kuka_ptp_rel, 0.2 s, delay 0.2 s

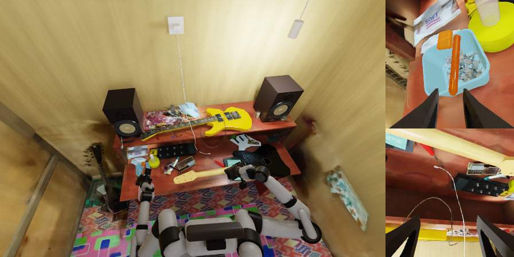R joints 42 93 89 -146 -38 -62 -31, 358 -185 310, 56 26 -78, -43 90 -1, 63. L joints 29 42 21 -129 10 39 -1, 441 420 99, 81 28 -51, 0 -88 -48, 27. Camera -57 76 1228, 64 -4 -77, -6 -100 0

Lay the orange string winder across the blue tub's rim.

R: GRIP(63.7)
L: PTP_REL {A1 1.98, A2 0.28, A3 4.67, A4 -4.81, A5 1.81, A6 3.54, A7 -1.76}
L: GRIP(27.9)
